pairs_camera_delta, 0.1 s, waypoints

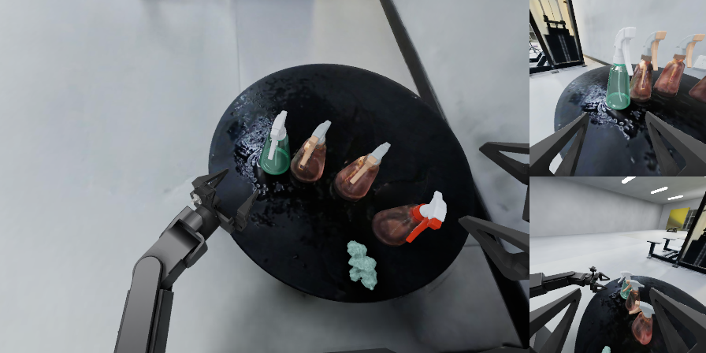R 238 9 264, -85 -46 26, 52 -77 36, 99. L -55 16 528, 59 -67 45, 80 55 -25, 83. Camera 573, 3 -41 -91

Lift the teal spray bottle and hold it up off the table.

R: position x=+0 y=+0 z=+0 rotation rx=+0.4 ry=+0.2 rz=+0.3 | L: position x=-1 y=-10 z=+12 rotation rx=-0.4 ry=-0.1 rz=+2.2 grip=+1
